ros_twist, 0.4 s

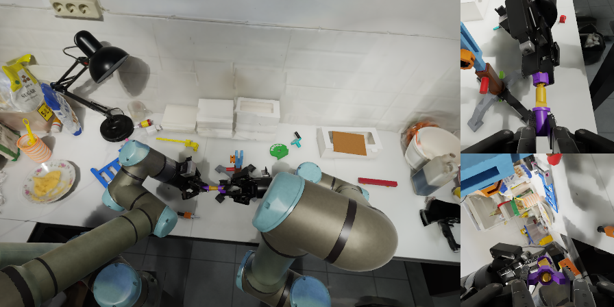R 336 -4 188, -4 100 -8, -43 -9 -90, 42. L 334 69 186, 10 -58 -81, -99 -2 -11, 15. Camera -96 -38 1053, 56 2 -83, 6 -100 2

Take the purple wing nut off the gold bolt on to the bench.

right_twist: {linear: {x: 0.001, y: -0.003, z: 0.000}, angular: {x: 0.08, y: -2.08, z: 0.16}}
right_gripper: {position: 0.002}
left_twist: {linear: {x: 0.001, y: 0.002, z: -0.001}, angular: {x: 0.00, y: 0.00, z: 0.00}}
left_gripper: {position: 0.000}
